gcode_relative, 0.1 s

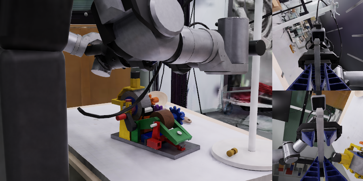R 303 22 259, -4 99 -11, 33 -9 -94, 10. L 338 30 272, 26 -95 19, -34 10 94, 25. Camera -261 -909 385, 47 86 -21, 88 -48 0

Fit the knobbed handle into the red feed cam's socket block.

T1 G91 G1 X0.0 Y0.0 Z0.0 A0.0 B0.0 C0.0 S0.0
T2 G91 G1 X-2.5 Y4.4 Z-0.6 A0.0 B0.0 C0.0 S25.9
